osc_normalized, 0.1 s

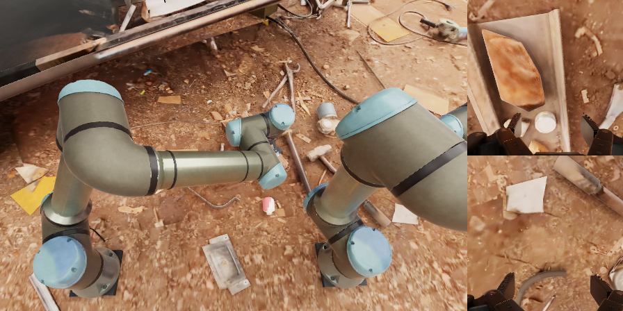R 298 -695 154, 1 0 -100, 39 92 1, 88. L 429 -137 70, 26 19 -95, -36 93 9, 72. Camera -126 -39 936, 52 -2 -86, -3 -100 0

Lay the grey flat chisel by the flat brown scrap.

[0.000, 0.000, 0.000, 0.000, 0.000, 0.000, -1.00, 0.023, 0.102, -0.002, -0.010, 0.075, -0.101, -0.65]
